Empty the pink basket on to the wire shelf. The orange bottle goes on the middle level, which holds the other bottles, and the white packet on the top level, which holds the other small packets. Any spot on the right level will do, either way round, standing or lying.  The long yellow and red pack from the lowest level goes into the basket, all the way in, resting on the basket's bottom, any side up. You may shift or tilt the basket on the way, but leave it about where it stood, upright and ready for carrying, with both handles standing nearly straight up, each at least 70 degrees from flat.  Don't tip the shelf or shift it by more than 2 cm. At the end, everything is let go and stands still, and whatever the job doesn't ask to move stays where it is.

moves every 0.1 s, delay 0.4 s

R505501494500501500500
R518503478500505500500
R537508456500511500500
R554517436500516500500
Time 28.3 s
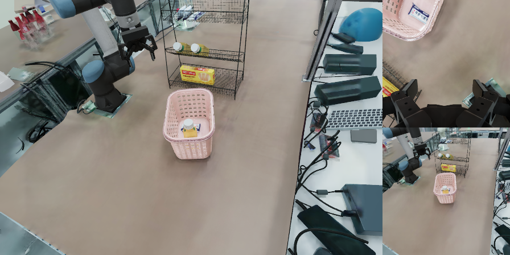C548 R438613445500600501408500460085

R565529423500519500500
R569541417500521500500
R567552419500521501500
R559556428500519501500
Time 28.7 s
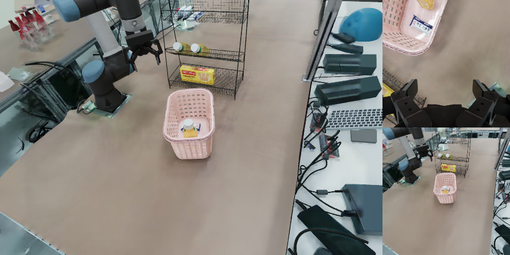C548 R444614438500600500406500466085

R546552443500515501500
R528537464500510500500
R511518484500505500500
R501506496
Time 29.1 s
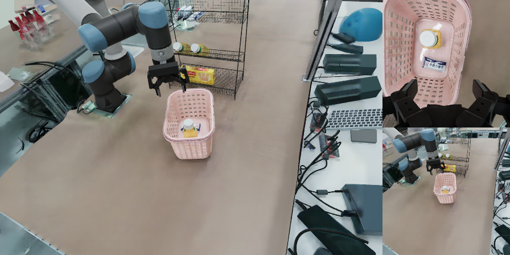C548 R471629405500600500400500493085

hold
hold
hold
hold
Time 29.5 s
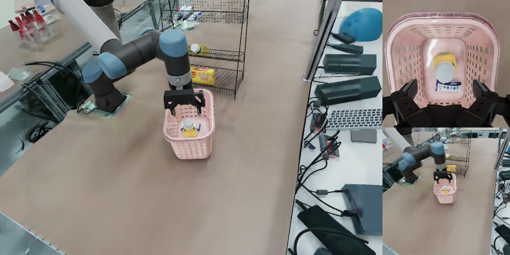C548 R480641393500600500400500504085

hold
R499507500501499500481
R500513499501497500481
R500517499500496500484
R501518499500497500500
R500518500500497501500
R500518500501497501500
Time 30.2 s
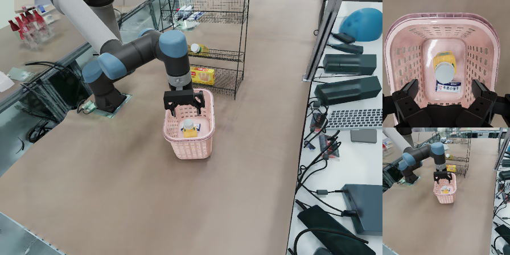C548 R480642393500600500400500504075

R500518500500496500500
R500517500500497500500
R500513501
R500509501
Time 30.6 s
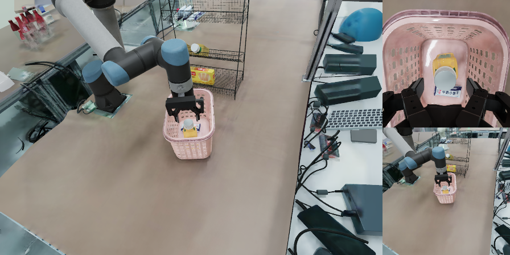C548 R481648392500600500400500500066

R500505502500499500460
R500503502500499500460
R500502502500499500460
R500501501501500500460
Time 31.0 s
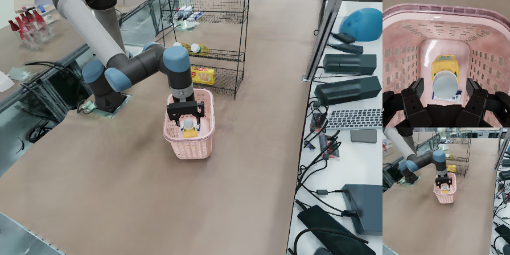C548 R481652392500600500400500497066

R500501502501500500464
R500501502501500500464
R500501501500500500464
hold
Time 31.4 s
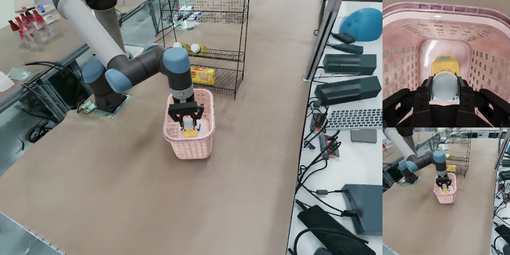C548 R481653392500600500400500497036

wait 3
R500494502
R500486502
R500465501
R501449500
R502437502501500500490
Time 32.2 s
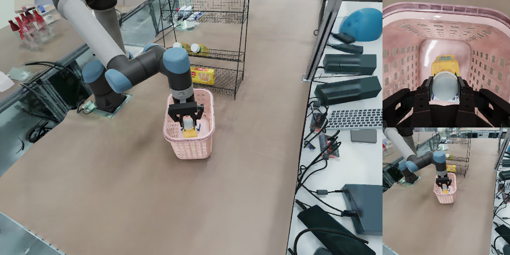C548 R481653392500600500400500497035

R503437504502501499490
R508446517508503498490
R512455528513506496490
R515464535517507496490
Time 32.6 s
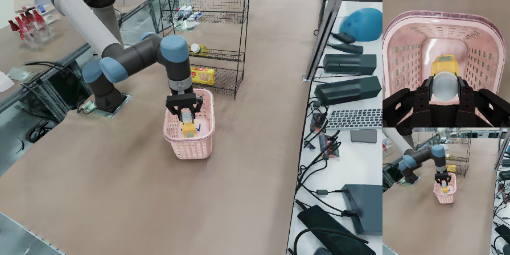C548 R480641392500600501400500497035

R515467536518508496490
R515470536518508496490
R516471536518508496490
R516471535518508496490
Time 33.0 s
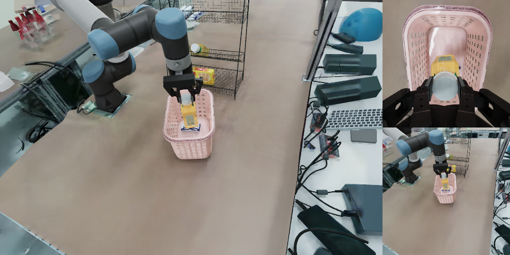C548 R483624399502599513400502502035

R515471535518508496490
R515471536518508496490
R515472535518508496490
R515470535519508496490
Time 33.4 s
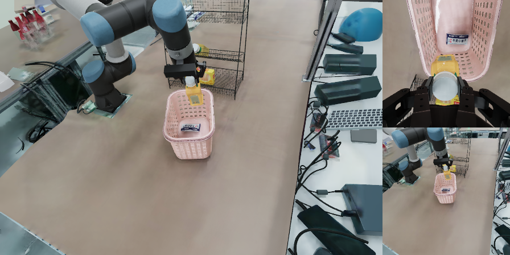C548 R488614412508593535401504513035

R515471536519508496490
R515470536518508496490
R515471536518508496490
R515470536518508496490
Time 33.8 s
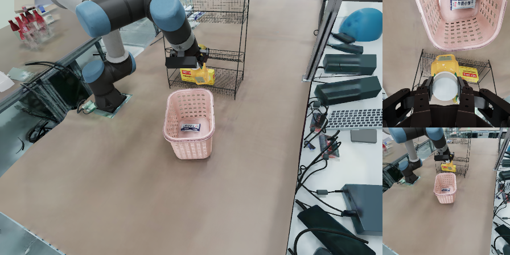C548 R493605425517582554403504524035

R515470536518508496490
R510480524511505497490
R505489512505502498490
R501497502
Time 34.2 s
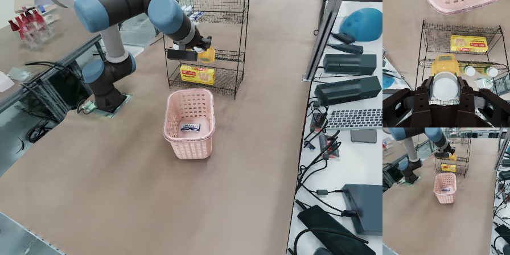C548 R498595438526566570406502534035

R500497502
R501498502
R501498502
R501498501
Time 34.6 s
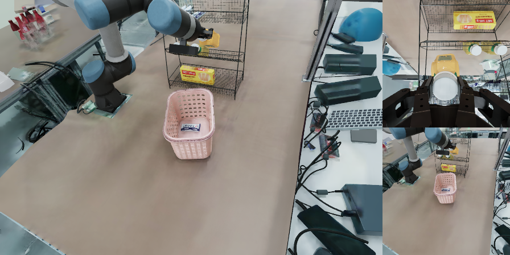C548 R501589445532556576408499539035

hold
hold
hold
hold
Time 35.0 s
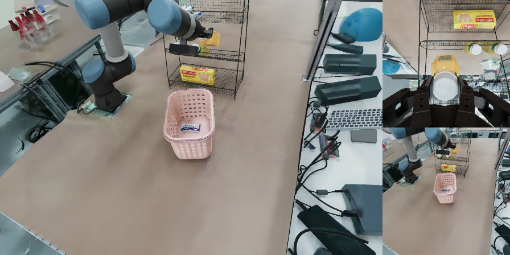C548 R502589445533556576408500539035

R503503504
R512514513
R522529528502500499490
R530542544503500498490
R531550558505500498490
R528553567505500498490
R520550570506499499490
R512544567506499499490
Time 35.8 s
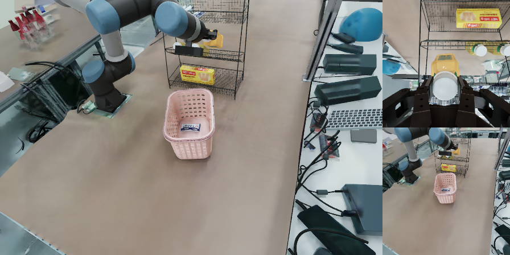C548 R505593449533556576408501539035

R505534556506499500490
R501523538504499500490
R500512517
R500506505
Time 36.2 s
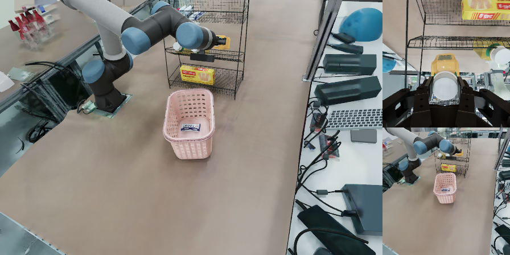C548 R516611472535550579408502539035

R500503500
R500503500
R500503500
R500503500
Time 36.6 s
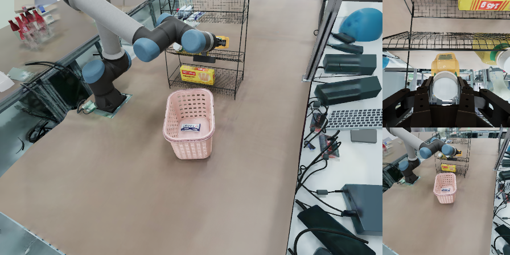C548 R517619487534546582407501538036

hold
hold
hold
hold
R500506499496500502490
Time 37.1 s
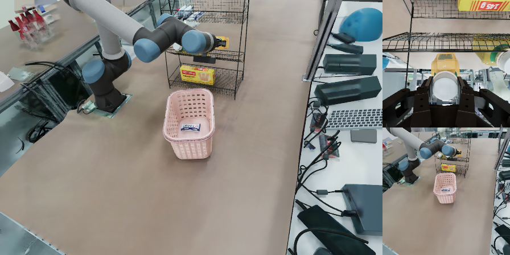C548 R517620487534546582407500538036

R499512498492500503490
R499513498492500504490
R498514499491500504490
R498515499490500504490
R499514498490500503490
R499508498494500502490
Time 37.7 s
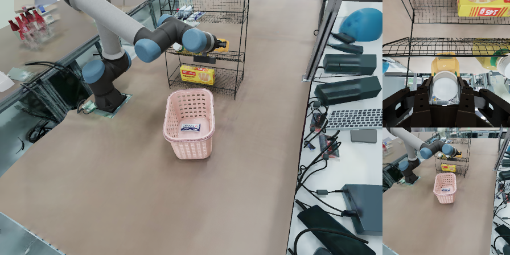C548 R518621487533549580407500538036

R499503499497500501490
R499502500498500501526
R499501500499500500526
R499500500499500500526
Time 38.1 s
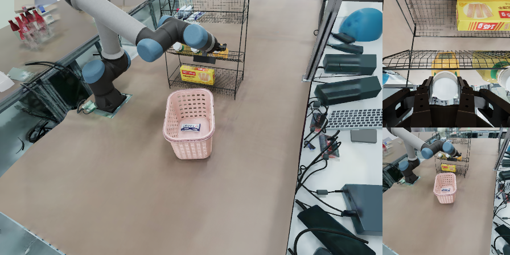C548 R517627487531560574408500538036

R499500499499499500518
R499500499499499500505
hold
hold
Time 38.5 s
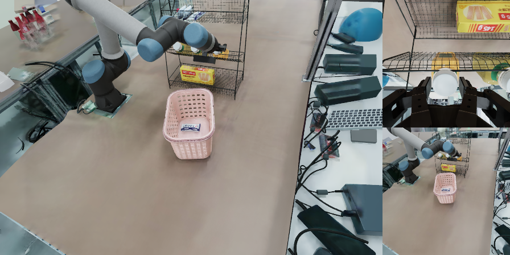C548 R517628487531561573408500539050

hold
hold
hold
hold
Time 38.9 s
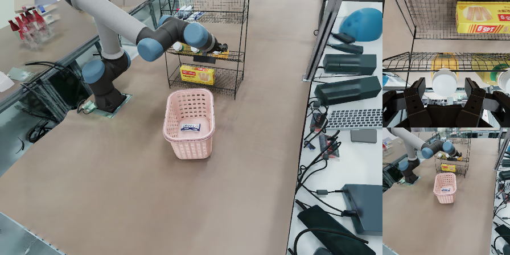C548 R517628487530561573407500538062

hold
R497493492
R494487485
R489476472497501501500
R486471464494501502500
R485468460488500505500
R486470461485500506500
R492481476489500504500
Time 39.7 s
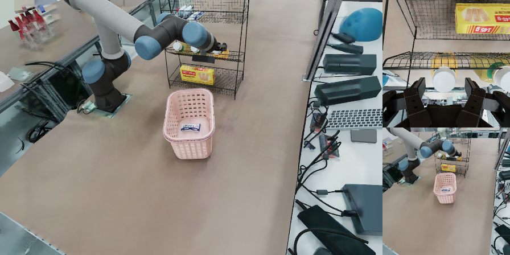C548 R515625483530562573407500538062

R496491488495501501500
hold
hold
hold
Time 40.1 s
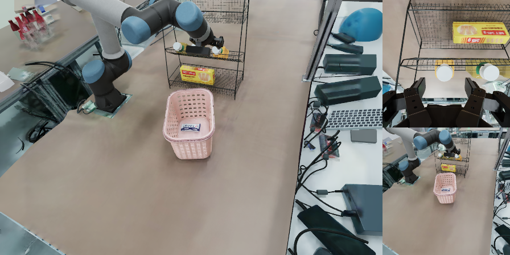C548 R511615472526571565407500538062

hold
hold
hold
hold
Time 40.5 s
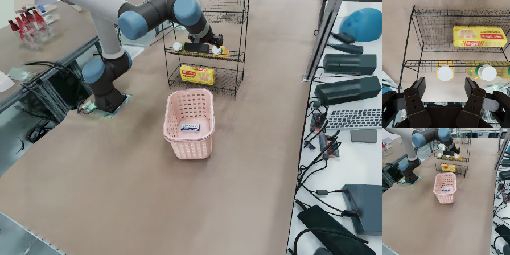C548 R510613469526574562408500538062

R500501499
R499503497499498499500
R498505494497495497500
R497508491495492495500
R495510488493490494500
R494513484491488493500
R492515481490486492500
R492516479489484491500
R490517477488482491500
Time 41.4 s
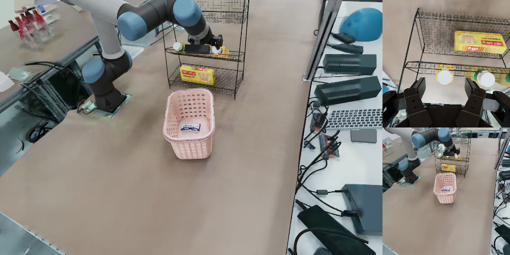C548 R509614467525576560406506532062

R489518475487480491500
R488519472486478491500
R487519471486477491500
R486519470486476491500
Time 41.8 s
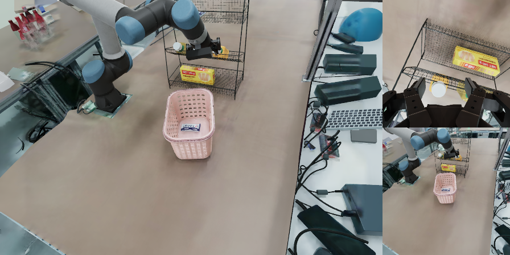C548 R506619460523581554403519513062

R485519469486475492500
R484518469486474493500
R483517468486473494500
R483517469487473494500
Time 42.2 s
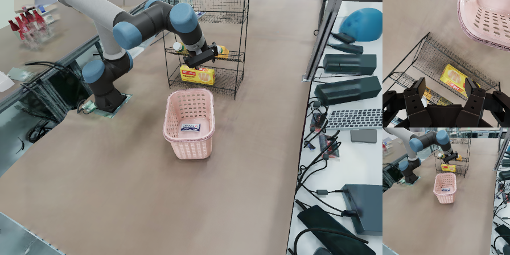C548 R502625450520587545406530482062

R483516469487473495500
R483516470488473496500
R482514470488474498500
R482513471489475498500
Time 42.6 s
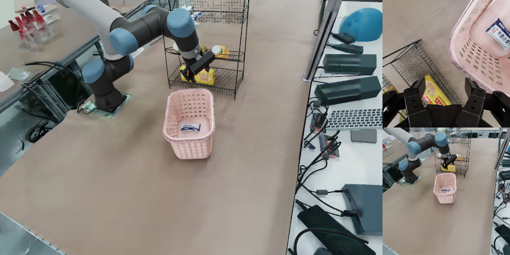C548 R496631439515593534421532448062

R483512473490476499500
R484510475492477500500
R485508477493479501500
R486508479494481501500
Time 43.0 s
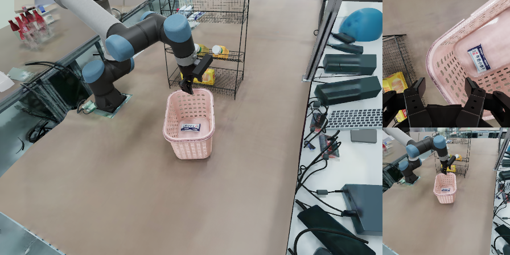C548 R490636429510596525442526423062

R487507482494483501500
R489507485495485501500
R491505488496488501500
R493504491498492501500
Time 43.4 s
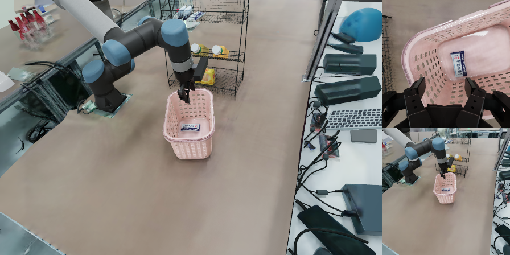C548 R484639420505599516467517407062

R496503494499495501500
R498502497
hold
hold
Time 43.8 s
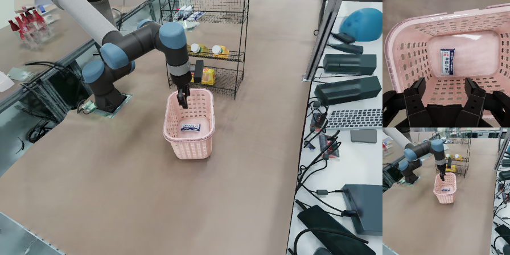C548 R480641414501600510487510401062

hold
hold
R501512500
R505540500
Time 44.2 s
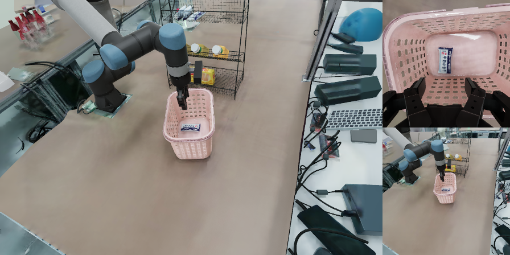C548 R479641413500600509490509401062

R507574503500501500500
R505594509
R500590514500502500500
R497563514
R498530509
R500508505
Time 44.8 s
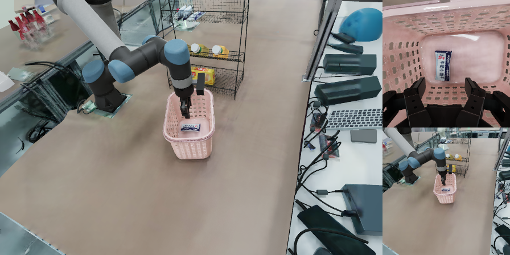C548 R480654412501600509489509401062

R501501503
R501501503
hold
hold
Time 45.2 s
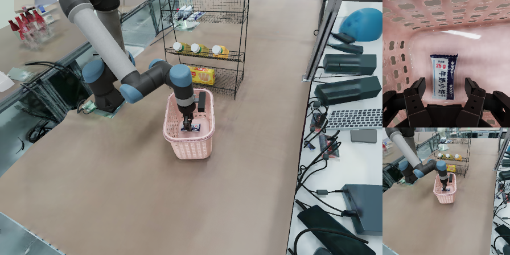C548 R480678416501600509487509401062

hold
hold
R500506501
R500512501
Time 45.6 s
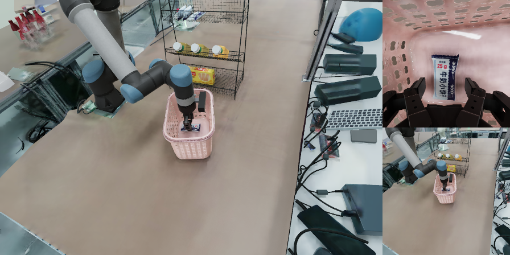C548 R480679416501600509488509401062

R500516502
R501514502
R501510501
R500507501
R500505499495500501486
R499504497490500501486
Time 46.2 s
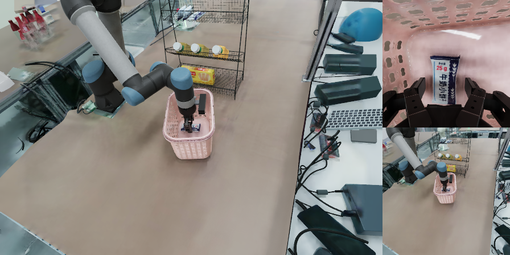C548 R480682416501600509488509401062

R500502496491500501460
R499500498496500501460
R500499499500500501460
R500499499500500500464
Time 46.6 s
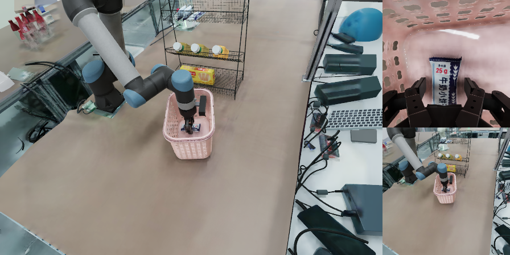C548 R480685417500600506487506401054

R500499498500500500463
R500499498500500500463
hold
hold
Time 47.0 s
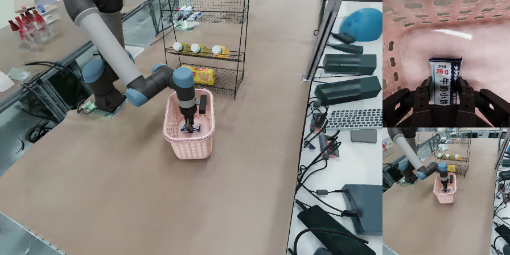C548 R480686416499600500487500401037

hold
hold
R500492499
R500485499
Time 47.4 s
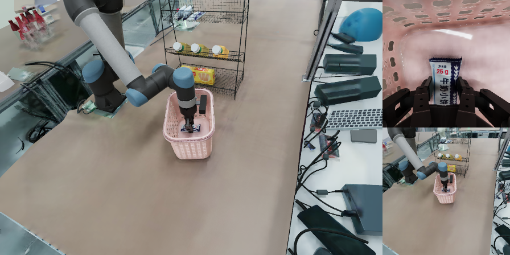C548 R480686416499600501488500401037

R500462499
R501446499
R501432499
R501433499
R501433500
R502433501499501500490
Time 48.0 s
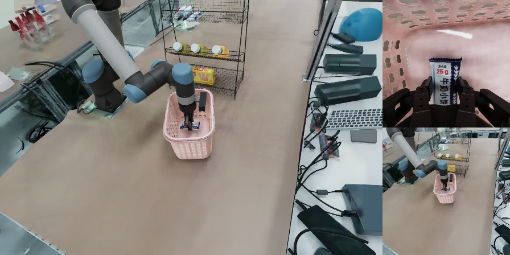C548 R480678416499600501488501401037

R504442508501509501490
R506451515503516502490
R507462520505521502490
R508466522505521502490
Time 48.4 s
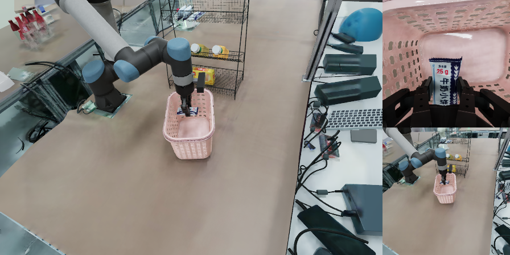C548 R480657416499600501488501401037

R509469523505522502490
R509468523505522503490
R509468523505522502490
R509468523505521502490
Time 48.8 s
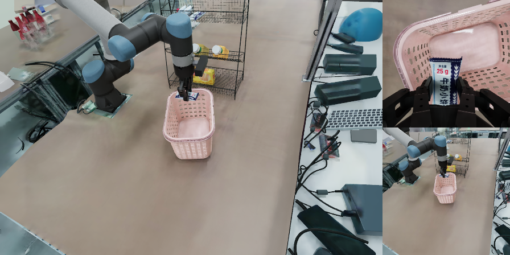C548 R482637420496600505468504405037

R509469523505521502490
R509468523505521503490
R509469524505522503490
R509469524505522502490
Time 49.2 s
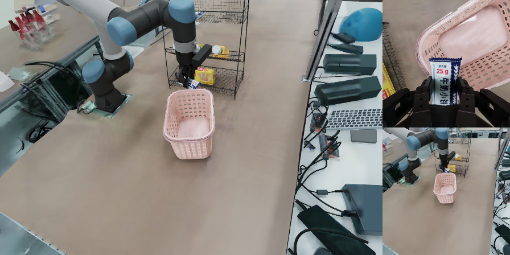C548 R484628427495599512446507416037

R509469524506522502490
R508468523506521502490
R509468523505521502490
R509469523505522503490
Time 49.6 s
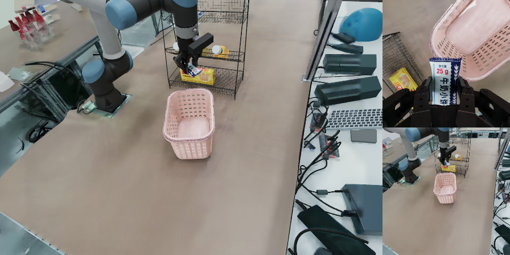C548 R487617434495598519425509434037

R509469524505522503490
R508468524506522503490
R508469524505521502490
R509468524505522502490
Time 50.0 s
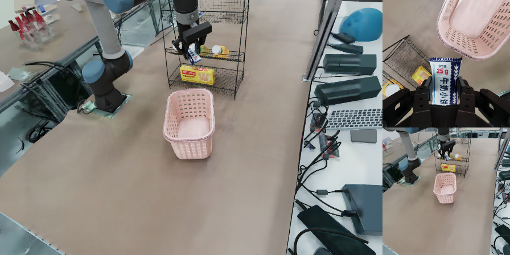C548 R490606442498596526410510458037

R509469524505522502490
R509468524506522502490
R508468523506521502490
R508468524505521502490
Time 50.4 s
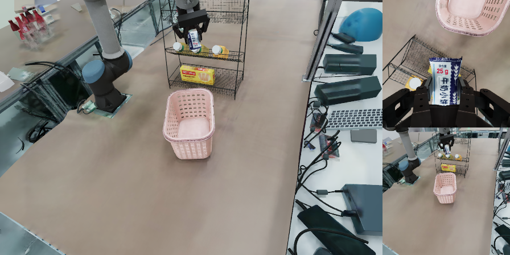C548 R493594450503594533401508489037

R508468524505521503490
R508468524505522503490
R505478516504514501490
R502490509502506500490
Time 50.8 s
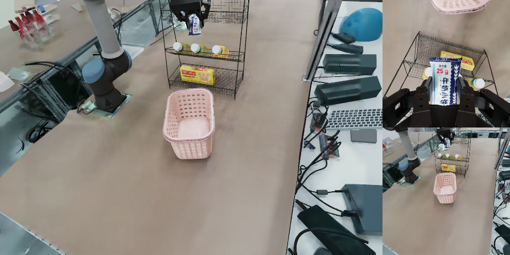C548 R496585456509593537401505514037

R500498504
R500498503
R500498502
R500499502
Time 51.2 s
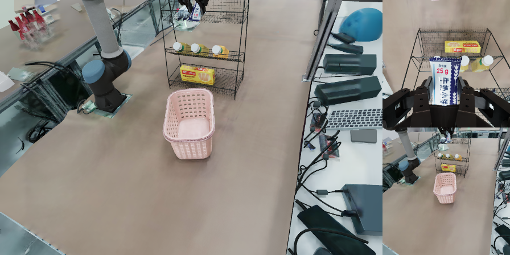C548 R498575463516591539408500539037

R500499502
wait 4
R509501510
R529503537502500498490
R551506573504500497490
R561507600507500497490
R553507604508500498490
